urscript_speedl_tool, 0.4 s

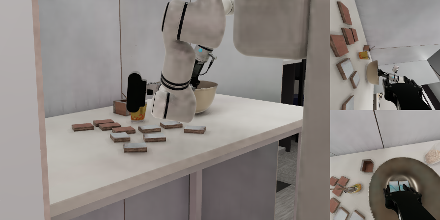R 59 266 1509, -39 91 16, 68 17 71, 58. L 17 154 1244, 2 -11 99, 10 -99 -11, 61. Camera 326, 0 21 98, 100 0 0

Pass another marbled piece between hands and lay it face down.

speedl(in_tool([0.000, 0.000, 0.007, -0.02, 0.00, -0.04]), a=5) # right
rq_move(18) # right
speedl(in_tool([0.000, 0.000, 0.000, 0.00, 0.00, 0.00]), a=5) # left
rq_move(0) # left
